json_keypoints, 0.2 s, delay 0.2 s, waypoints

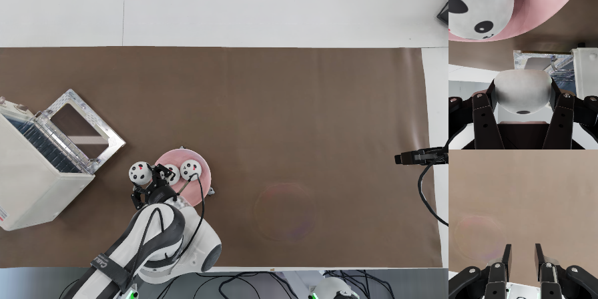R 486 -433 309, -1 15 -99, 7 -99 -15, 29. L 454 243 140, 54 65 -53, -76 65 2, 60. Camera 448 -7 879, 11 0 -99, 0 -100 0
{"right": {"points": [487.6, -451.3, 427.6, 484.0, -409.0, 312.7, 487.6, -457.5, 305.3]}, "left": {"points": [389.3, 165.2, 204.2, 423.7, 269.3, 141.1, 484.6, 217.5, 139.4]}}

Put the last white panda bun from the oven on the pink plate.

{"right": {"points": [487.5, -452.3, 426.8, 483.8, -409.3, 312.2, 487.3, -457.6, 304.5]}, "left": {"points": [292.5, 88.3, 213.7, 374.9, 151.4, 150.2, 392.6, 115.8, 150.2]}}
